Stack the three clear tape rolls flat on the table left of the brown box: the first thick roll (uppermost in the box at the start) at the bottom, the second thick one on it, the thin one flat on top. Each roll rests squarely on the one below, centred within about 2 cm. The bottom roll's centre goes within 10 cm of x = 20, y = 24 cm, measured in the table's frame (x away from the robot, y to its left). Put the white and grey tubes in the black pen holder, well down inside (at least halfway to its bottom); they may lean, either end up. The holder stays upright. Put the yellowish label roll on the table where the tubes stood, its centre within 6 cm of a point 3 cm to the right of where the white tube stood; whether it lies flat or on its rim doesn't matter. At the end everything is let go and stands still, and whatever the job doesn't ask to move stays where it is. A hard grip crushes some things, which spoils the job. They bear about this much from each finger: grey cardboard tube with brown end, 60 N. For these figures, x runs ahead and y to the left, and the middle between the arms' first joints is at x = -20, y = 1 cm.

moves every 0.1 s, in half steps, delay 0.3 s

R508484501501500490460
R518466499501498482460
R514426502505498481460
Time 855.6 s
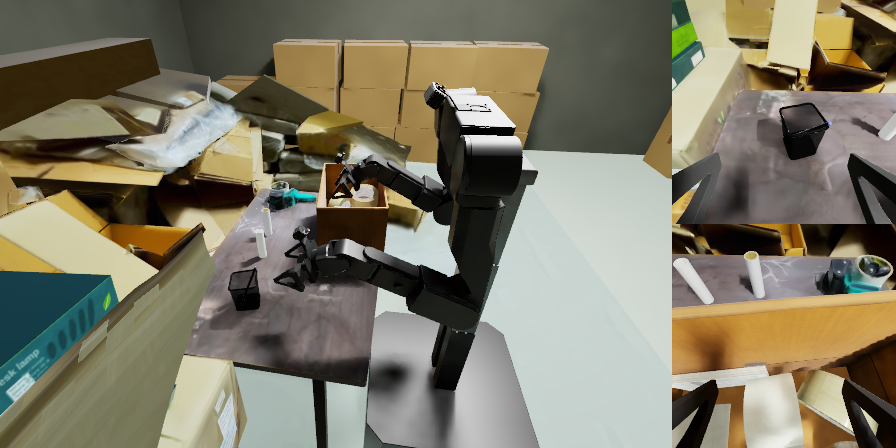C534 R498650528424564512515500599099e603657524 L462646418408535515516499599099e576659389

R527414516507498479481
R503426504507498493500
R536448509520486471500e258104902
R560454509513490452500e225052784
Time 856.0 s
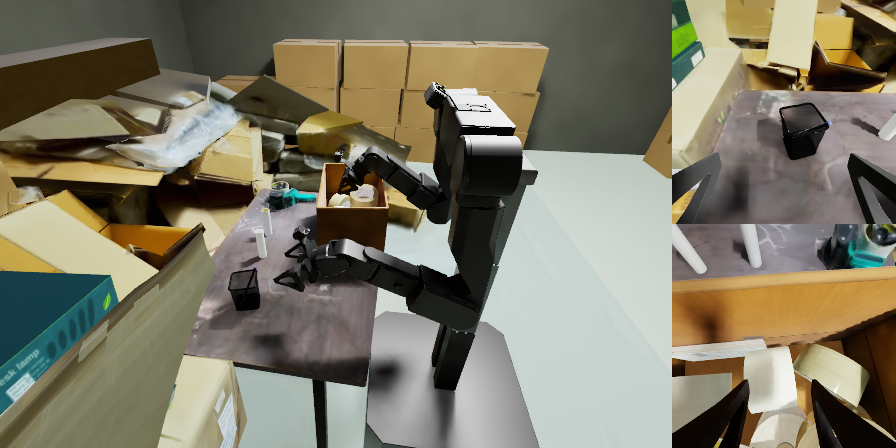C534 R502643527436576510519504598044e592652536 L462646418408535515516499599099e576659389

R588458521513498437500e235044689
R619464567523510422500e284048635
R622482613532524427500e355106600
R610492631533532438500e415180569
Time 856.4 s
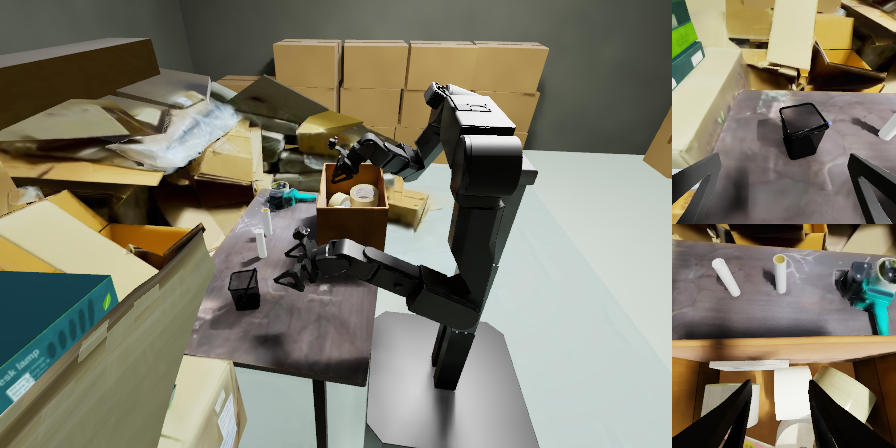C534 R497633517434576500504503600044e570629570 L462646418408535515516499599099e576659389

R594496628532534455500e460260544
R583486597528524457500e479324521
R571480540518506457500
R549484493507496465500
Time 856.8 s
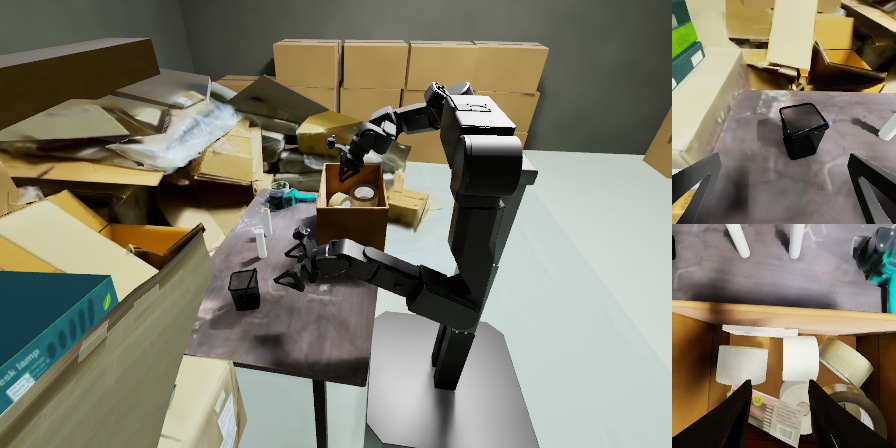C534 R506631519455589503502498600044e546591582 L462646418408535515516499599099e576659389

R543492477503492467500
R537500474503492467500
R533504479505492467500
R525526488505494479500
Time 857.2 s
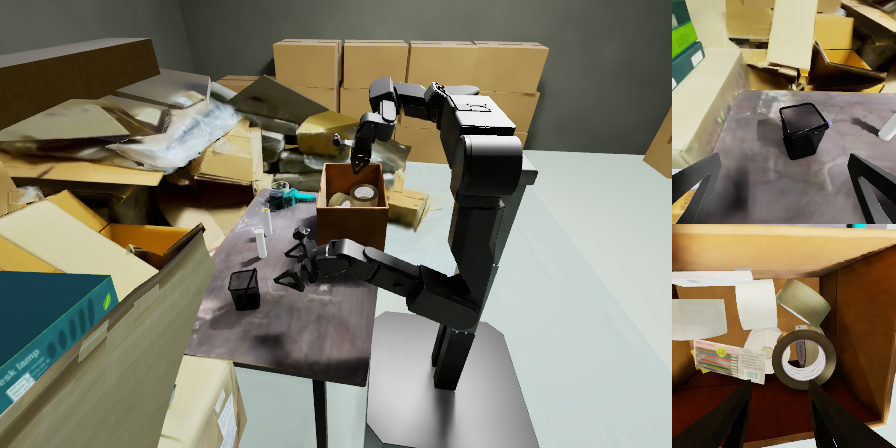C534 R519629528484598515508486599044e543568583 L462646418408535515516499599099e576659389

R516542496503496493500
R516536500
R516538502501500494500
R501534506
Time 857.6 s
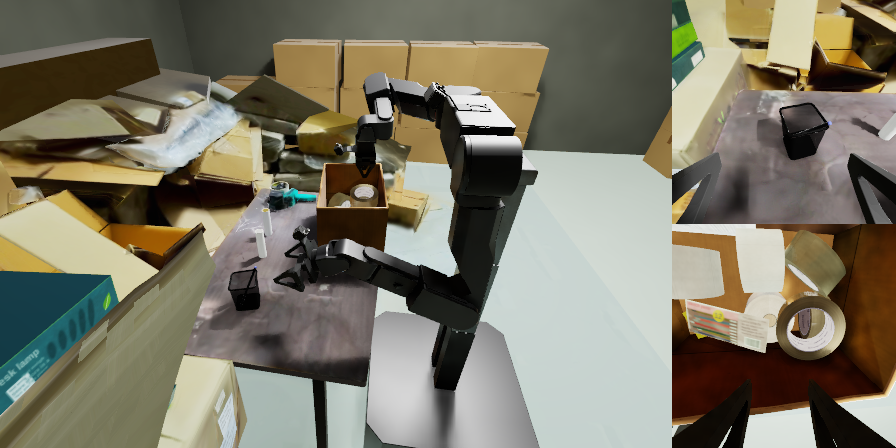C534 R525631525502599516501484599044e537565580 L462646418408535515516499599099e576659389

R507542507e502518500
R505534507e500508500
R499520508
R499518506
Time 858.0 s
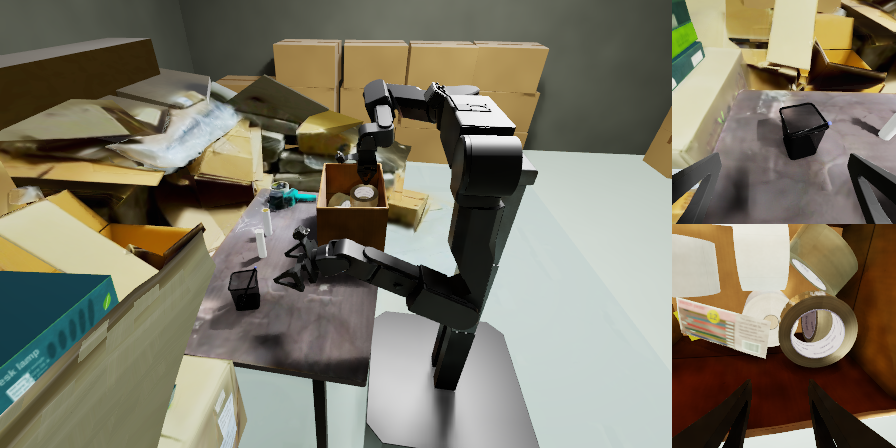C534 R527639525503599516500484599044e537571580 L462646418408535515516499599099e576659389

R507522507
R507516507
R505516509
R503516508
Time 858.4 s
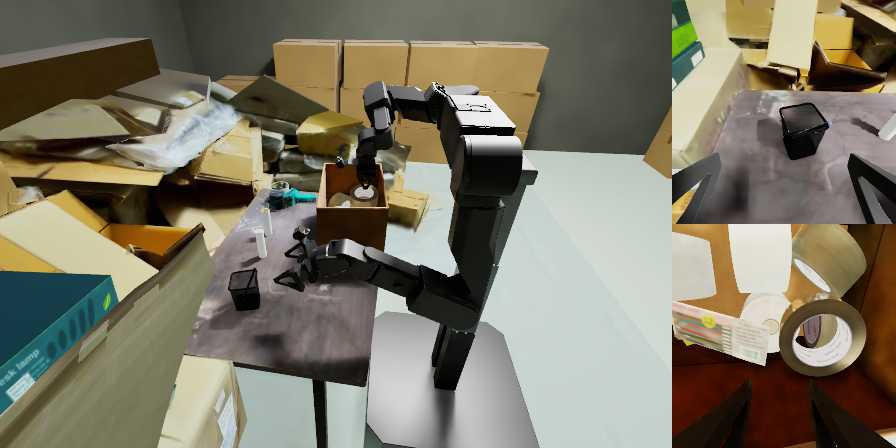C534 R527643525503599516500484599044e537573580 L462646418408535515516499599099e576659389

R505520509e502504502
R505514507
R503504508
R499500506
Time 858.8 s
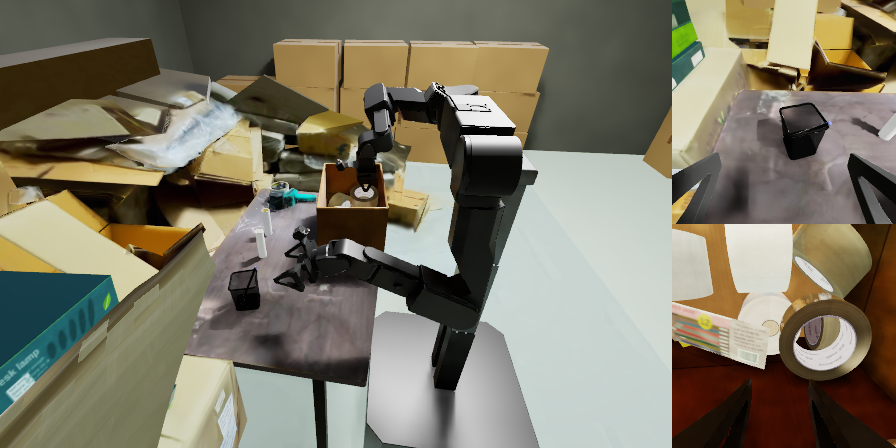C534 R527645526503599516500484599044e538574580 L462646418408535515516499599099e576659389

R499500506
R499500506
R499500506
R499498504
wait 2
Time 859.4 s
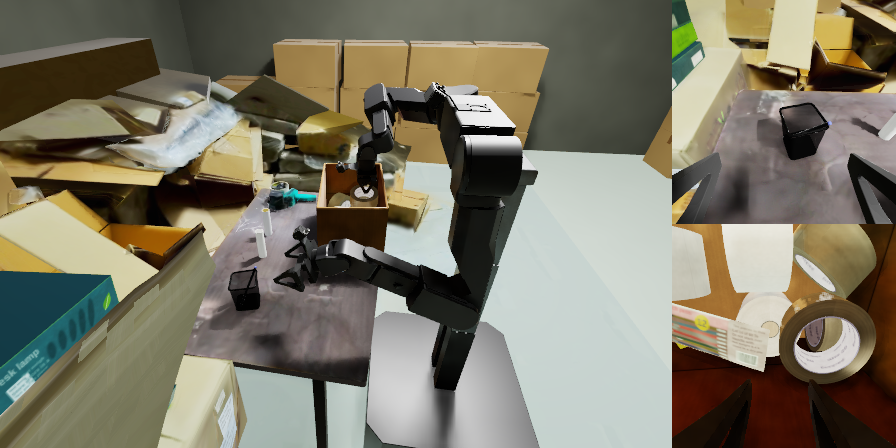C534 R528647526504599516500484599045e538575580 L462646418408535515516499599099e576659389

hold
hold
hold
R501522506
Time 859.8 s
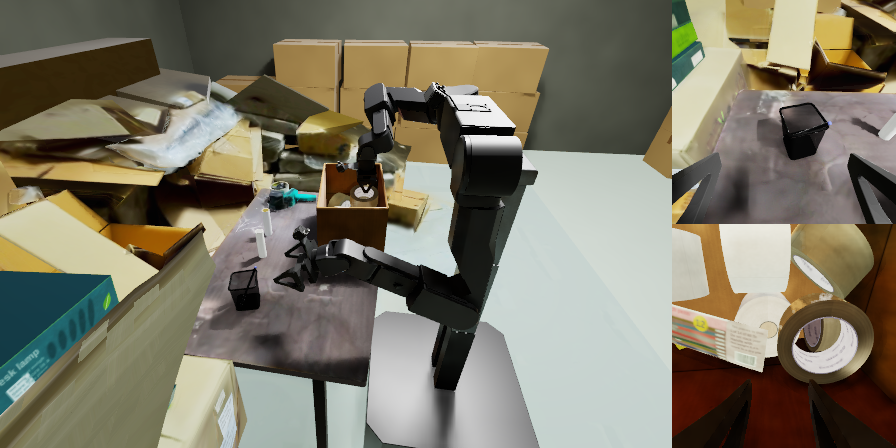C534 R527646527504599517500483599045e538575580 L462646418408535515516499599099e576659389

R502542512
R511564519504502497500
R515570520
R514560512
R512552514
R507544509
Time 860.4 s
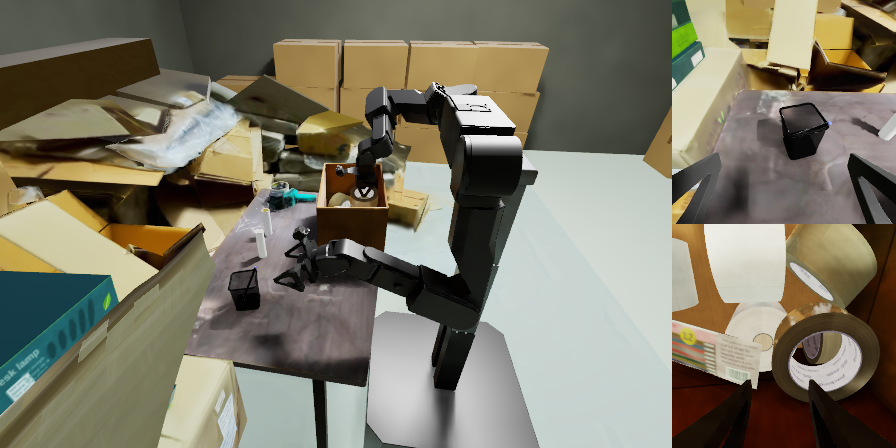C534 R526653529501598518500482598045e540579581 L462646418408535515516499599099e576659389

R507542509
R507542507
R505540507
R505524503
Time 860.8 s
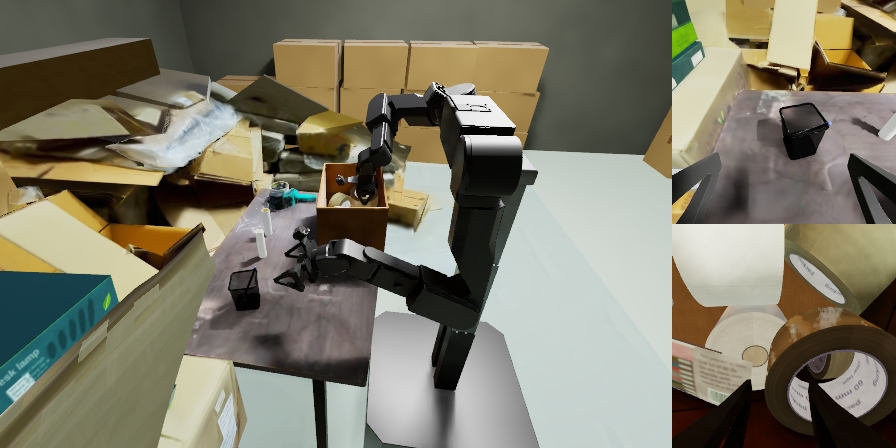C534 R527663531502598519500481598045e542584582 L462646418408535515516499599099e576659389

R504510499e512518502
R500502498498502500460e510514502
R508506497498502498460
R508504497500502498469
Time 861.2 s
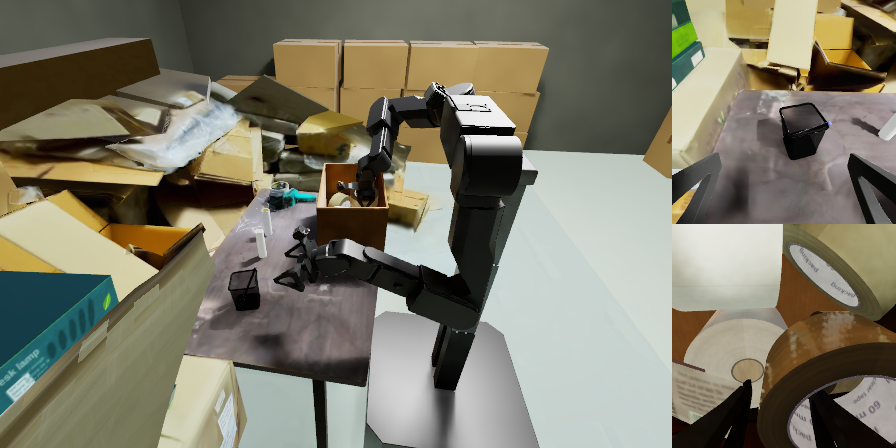C534 R528668533502598519500481598045e544588582 L462646418408535515516499599099e576659389

R508504497500500498476
R507504493497500496476
R507504495498500498476
R505482491
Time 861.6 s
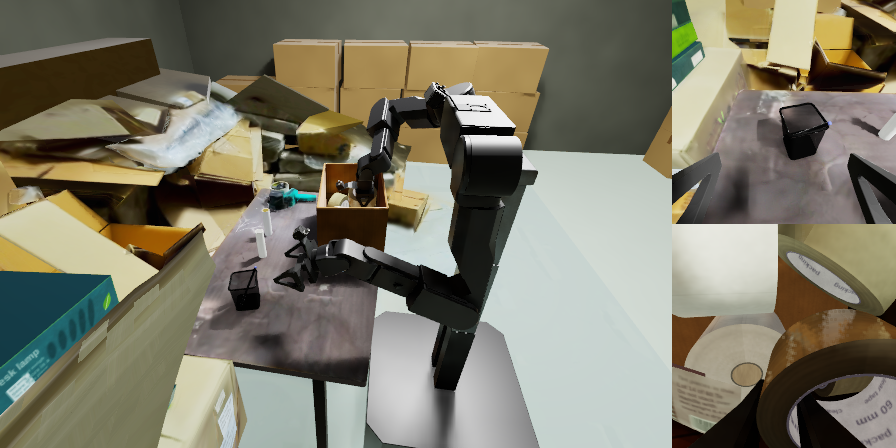C534 R527668533501598519501481598024e544589582 L462646418408535515516499599099e576659389

R506458489
R493432483
R477414479499494506490
R481440483499494506490
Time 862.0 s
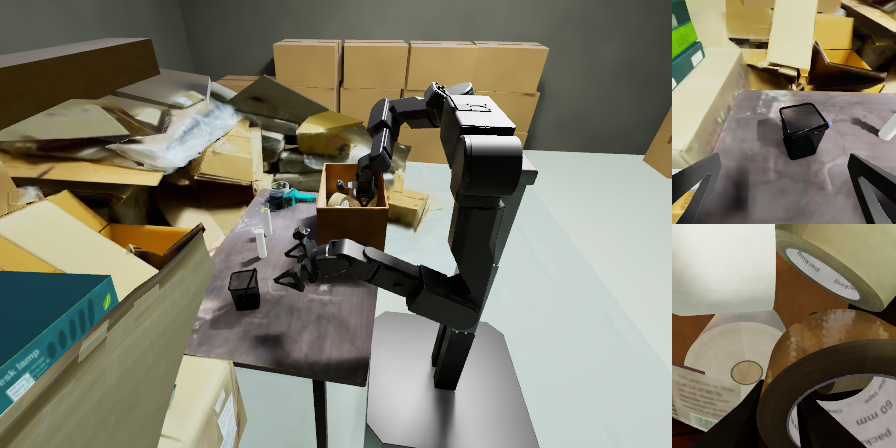C534 R528667533504598519502481598024e544588582 L462646418408535515516499599099e576659389

R487442480499494504490
R489434477
R474412472497492507490
R476436477497492509490
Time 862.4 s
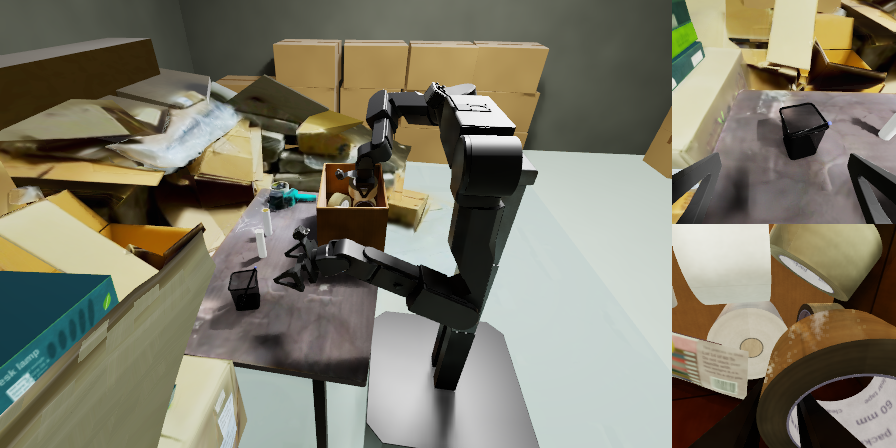C534 R528656532504598520503480598024e542580582 L462646418408535515516499599099e576659389

R483440478499494506490 L498494502502506502460
R482430476 L497490505502512502460
R469412470499492508490 L496486499500512502460
R474436478498494510490 L495488491498506502480
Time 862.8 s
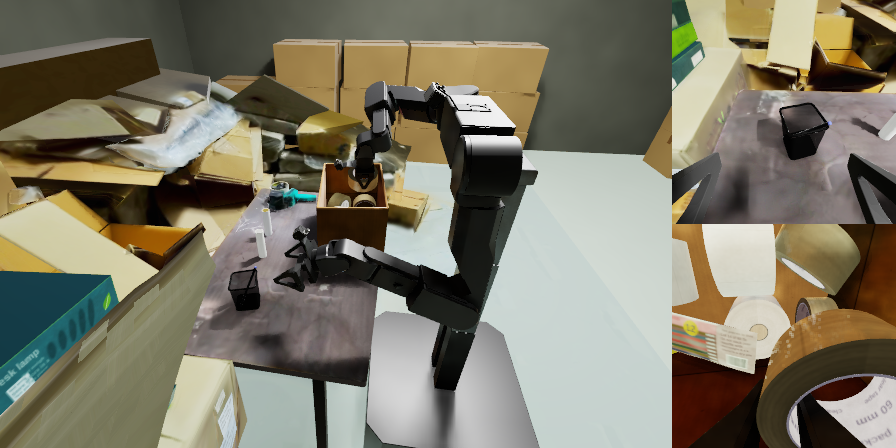C534 R527645529505598519503481598024e538572581 L462646418408535516516498599092e576658389

R470442474494490513490 L491478497503514504500
R467436469492488511490e499442492 L491466505507528507500
R461438471492490515490e499438490 L486470490499518508500
R453444471486482526490 L484472488499518506500
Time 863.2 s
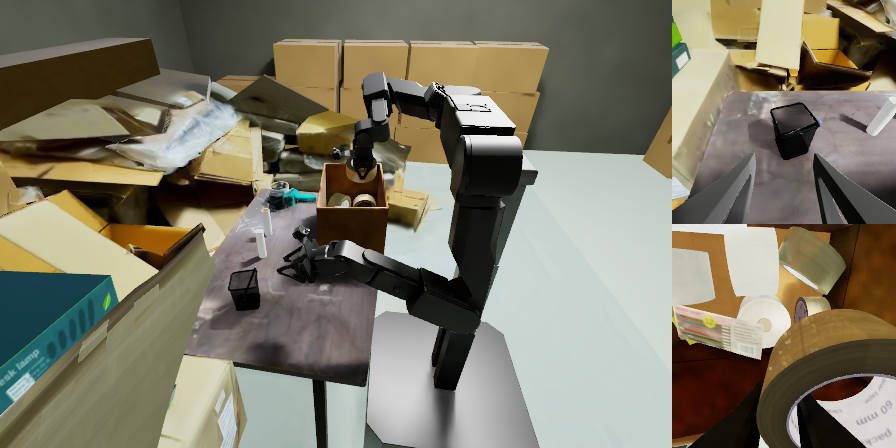C534 R524634526505598519502481598024e536563579 L463645420410535525525495597044e575658385

R467458469479476523490 L489472506505530505500
R468460474476478528490 L484464500503534508500
R467464479476480528490 L480466491503530506500
R466468475476480526490 L479468497505530505500
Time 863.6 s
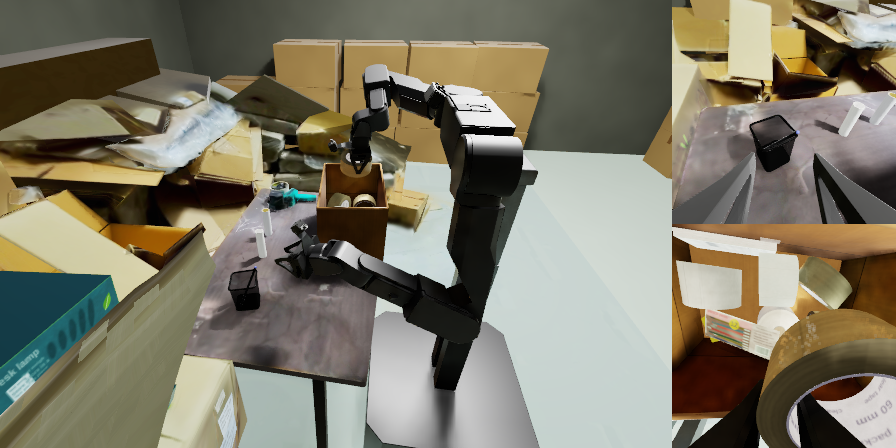C534 R518624519494600508490492599024e539557580 L462637424417528547547492588044e569654375

R462468473476480528490 L480468499505532505500
R458468476476482526490 L480470499503532506500
R456470478475482524490 L480472501503532506500
R453468481476484526490 L483476507505534503500
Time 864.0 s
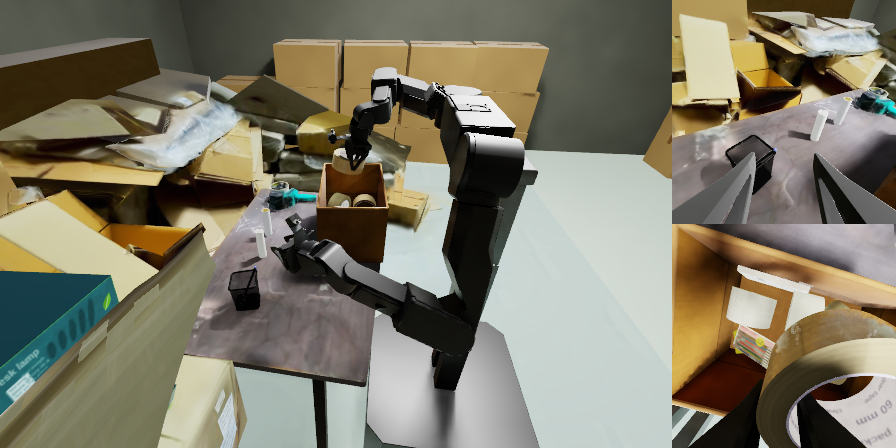C534 R513620514479597490475504597024e547560586 L461630425428522566566491575044e562649366

R453470483478484526490 L481476505505534503500
R455470480477484524490 L480474503505532503500
R453470481477484524490 L480476503505532503500
R453472481476484526490 L480476503505532503500
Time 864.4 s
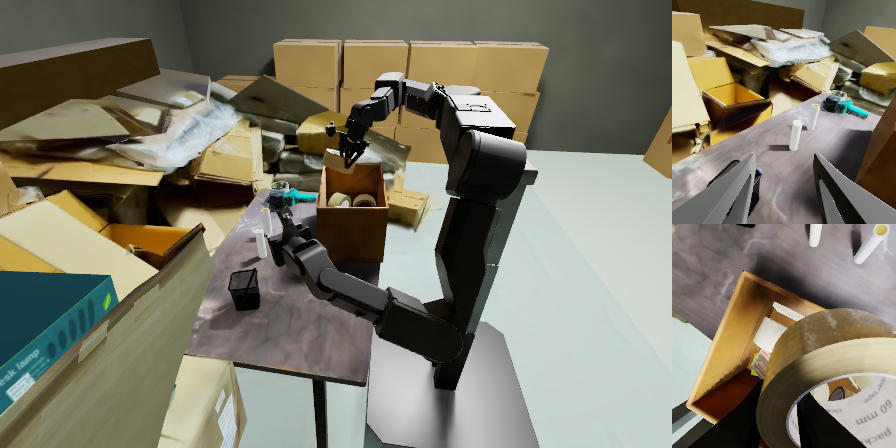C534 R506616508468589469457516589024e555564590 L460623427447515583583492555044e551642358

R453472481476484526490 L478476503504532501500
R457476480477484524490 L478474503504532501500
R454474478479484525490 L476476504503532504500
R456476474479484525490 L478478503503532504500
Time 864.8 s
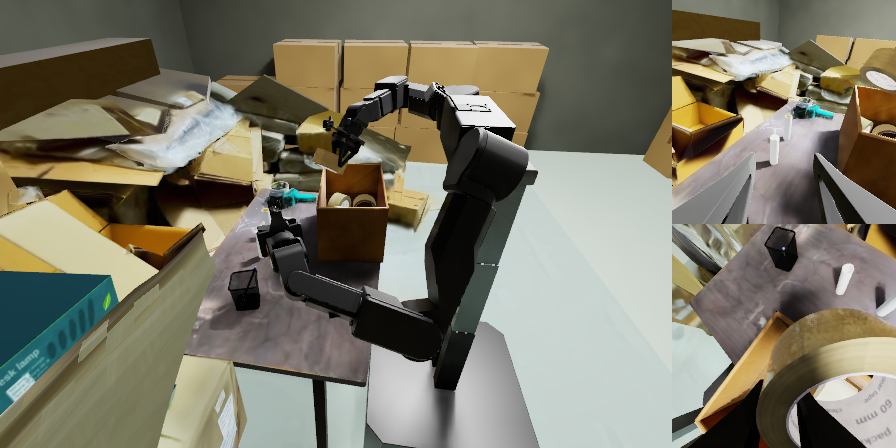C534 R500612501462576448440523577024e558567591 L459616429470508595595494531044e538633354

R459476466478482526490 L477478506504530501500
R461478455476480526490 L479484507502530502500
R462480445476478526490 L481490509502530502500
R463482445478478526490 L482492529500516498500
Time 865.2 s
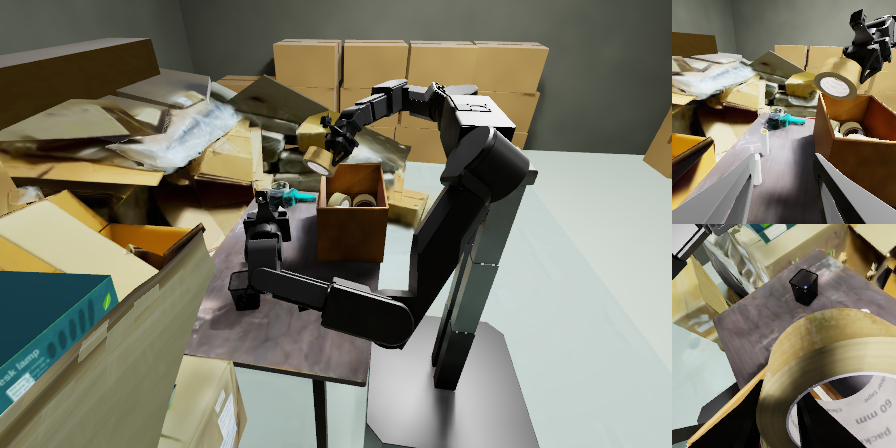C534 R494609496460560431427525564024e558571591 L458608432495502600600498505044e523623355

R465482442478478526490 L484492545497504496500
R469484442476478526490e451552469 L506496566
R471486438475478524490e448558463 L515500575
R471488438473480522490 L517494558
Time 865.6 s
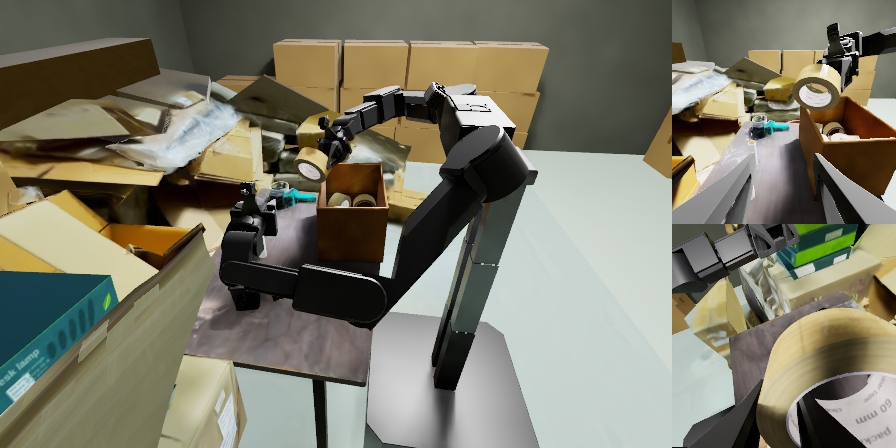C534 R490607486464541416414521547024e552577588 L455604434510500599599500490044e512612358

R471484442477482524490 L513496534
R474482461484488516490 L506502515
R479484469488490514490 L506502513
R481484470488490516490 L506502515
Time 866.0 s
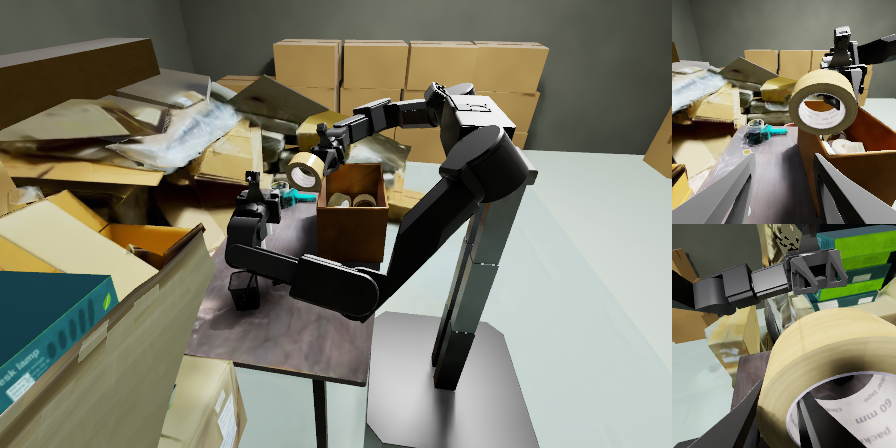C534 R487607474474521406405514529024e544586582 L456604445512500599599500488044e510616364

R483482466488490514490 L506502515
R487482468488492512490 L506502513
R488482475489494510490 L506502511
R489484477493494509490 L505502507
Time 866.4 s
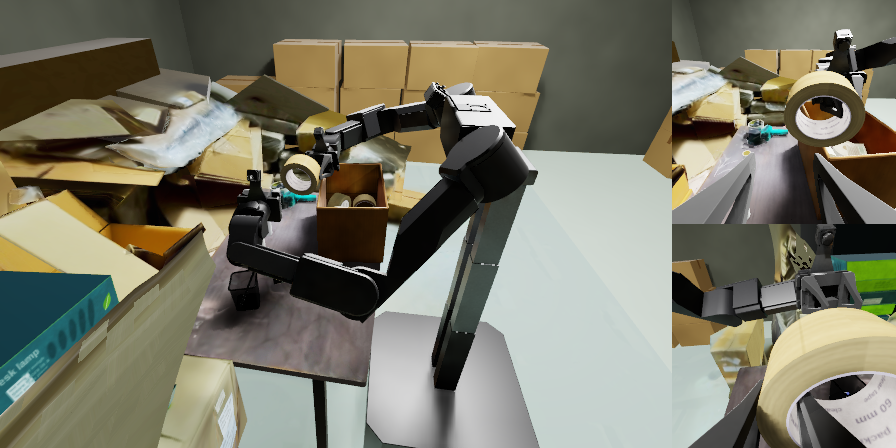C534 R484607468481511402402507520024e538591577 L456604448512500599599500488044e509617366

R490482475494494511490 L505502505e499496496
R490478475492494511490 L505502505e499494494
R492478475489492510490 L505504503
R491482481493496507490e487516484 L504502501
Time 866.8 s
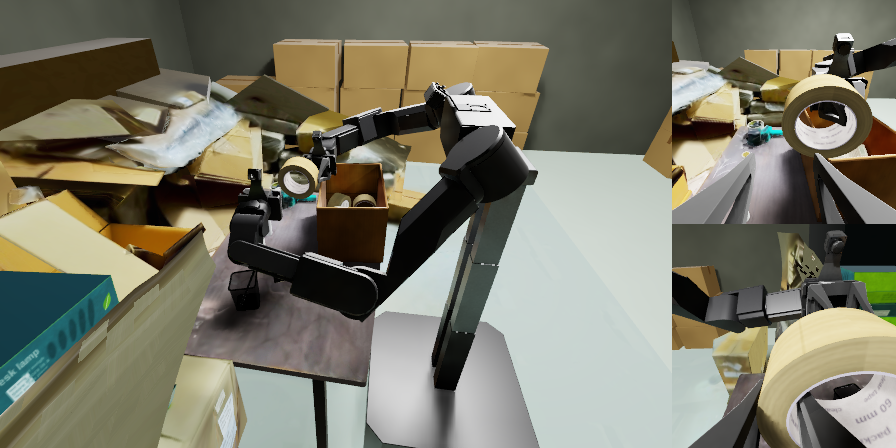C534 R483607466484506401401504516024e535594574 L456603449512499599599500488044e509617366

R492484487497498505490
R497482490497500505490
R495480491
R497480490497498505490
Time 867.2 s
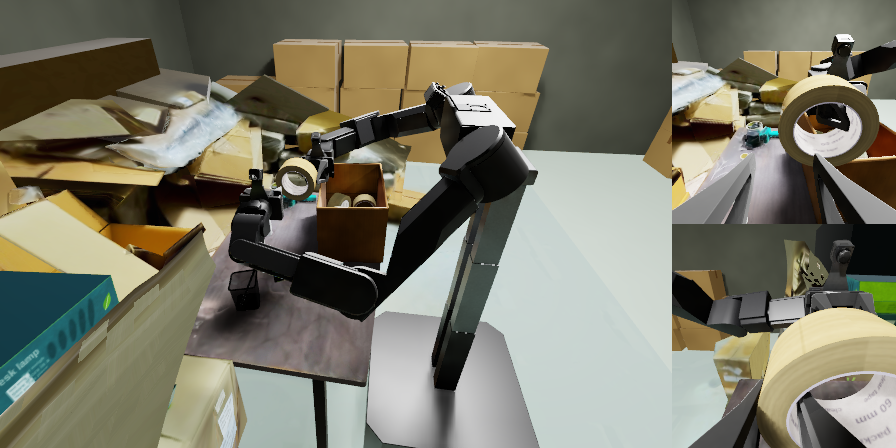C534 R482607464487503401401502513024e533595572 L457604450513499599599500487044e509617366

R499480492497498505490
R499484492
R497488494
R498492498
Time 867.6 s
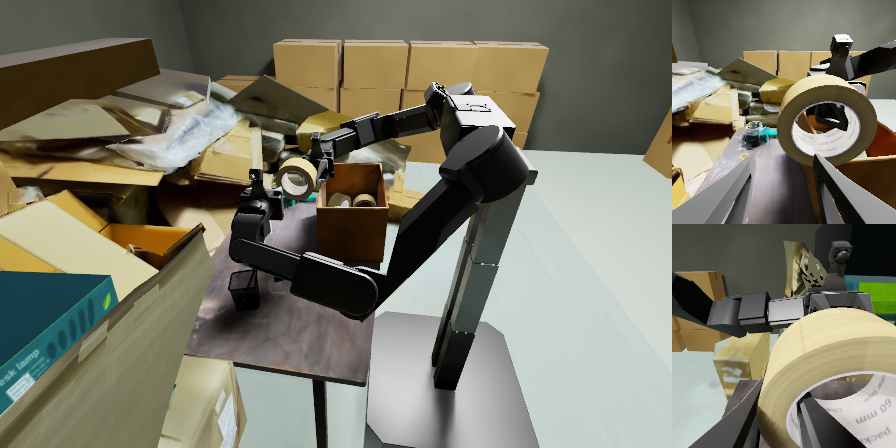C534 R482606463487502401401502513024e533596571 L457604450513500599599500487044e509617366

R498492498
R498492500
R498494500
hold
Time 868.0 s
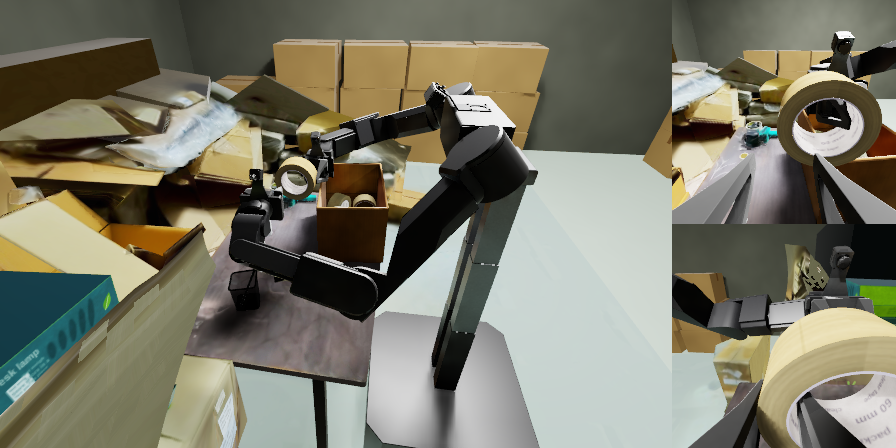C534 R482606463487501401401502513024e533596571 L457604450513500599599500487044e509617366

hold
hold
L502500526502504500500
L506500552502508500500
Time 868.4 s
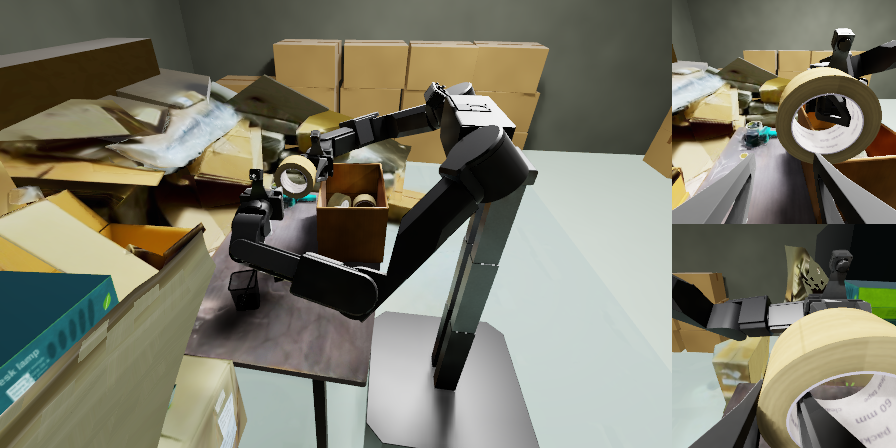C534 R482605463487501401401501513024e532596571 L457604450513500599599500487044e509617367

L506498568504510497500
L507496574504508499500
L503498558
L501494548
L504492542
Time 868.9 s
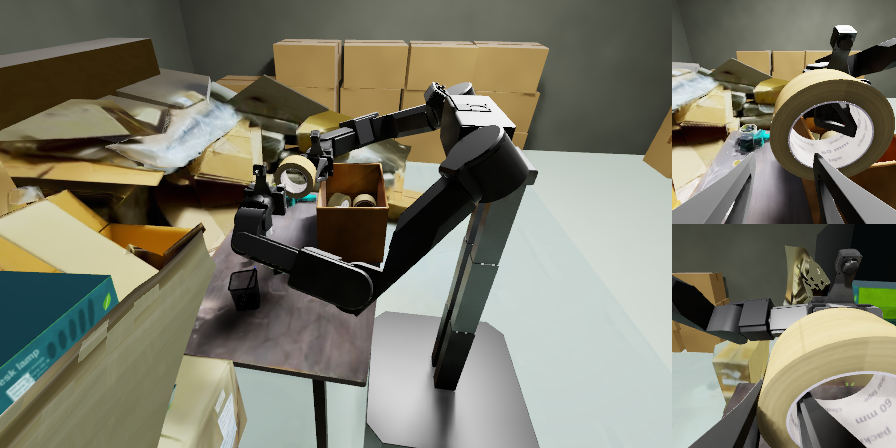C534 R482605463487501401401501513024e532596571 L459605458517500598598500483044e507618371

L508490543
L508490529e494502517
L506492513e497498507
L503502506500502498460
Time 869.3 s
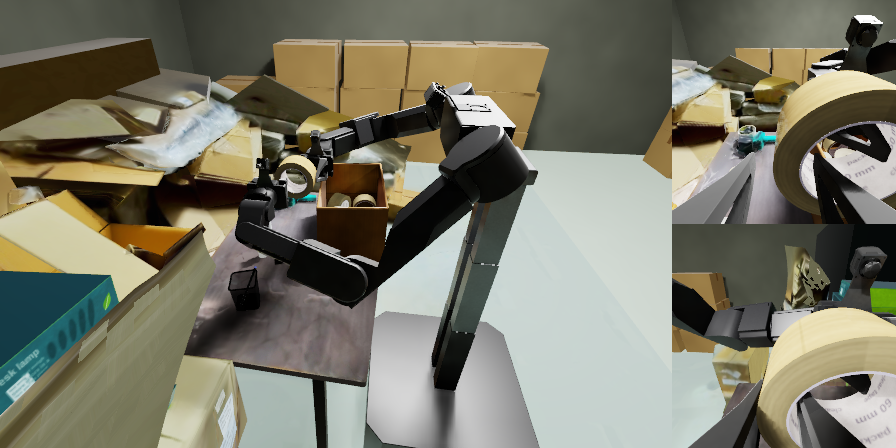C534 R482605463487501401401501513024e532596571 L459605467517501599599500483044e506620377

L500500502500500498460
L498500500500500498468
R504500497 L498498498500500500474
L498500498502500500474
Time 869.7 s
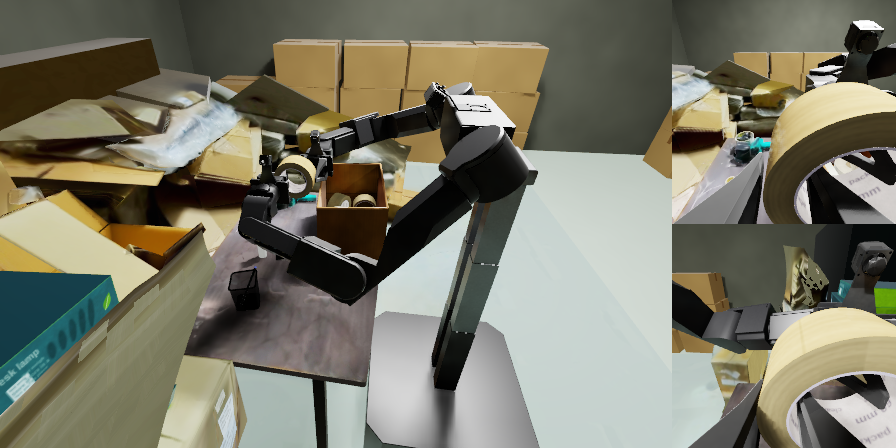C534 R481605463486501401401501514024e532596571 L460604470518499598598500482029e505620379

L498500500502500500474
R504500499500498500522
R504500499500500500522
R502500500500500500520
R500504500
R498508502 L500496500
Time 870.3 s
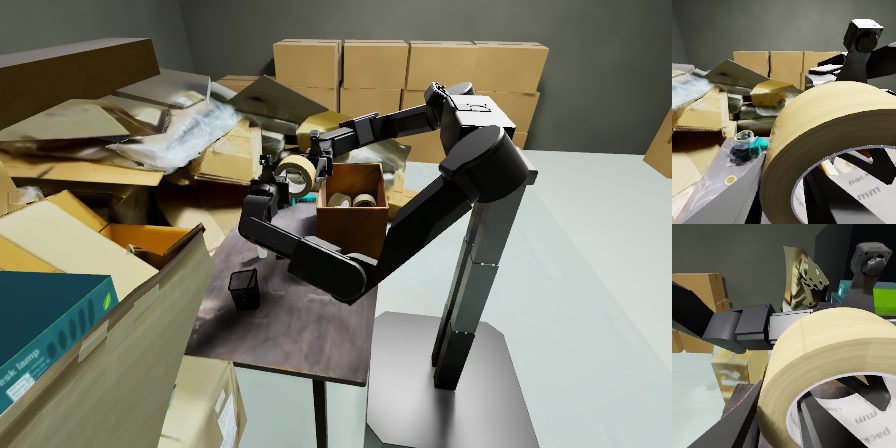C534 R482604463487500401401500513042e532596571 L460605470518499598598500482026e505620379

R498506502 L500496498
R498508502 L500496498
R502506530 L500496500
R507506558
R504508582508506499500 L502504490491496497490
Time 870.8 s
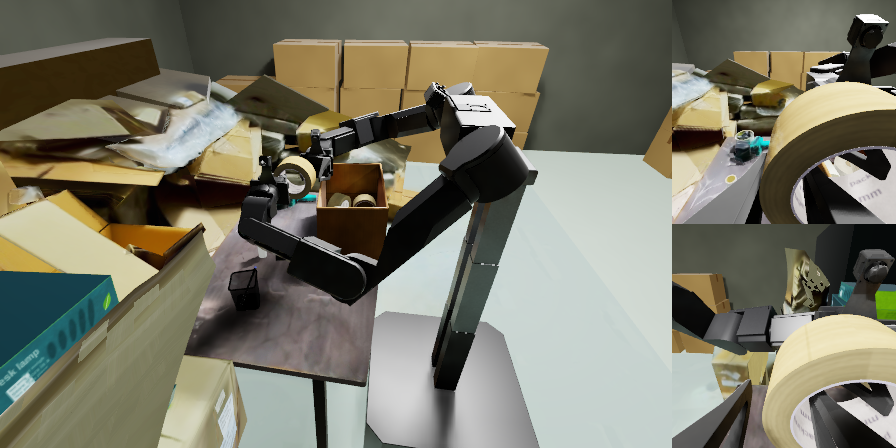C534 R482604462487500401401500513044e533595572 L460604470518499598598500482026e505620379

R504510596516512496500 L501510478485490492490
R504504568512510496500 L513506476487494496490
R514500553520510497500 L520514469481492495490
R520504552531512491500 L523516466474490490490
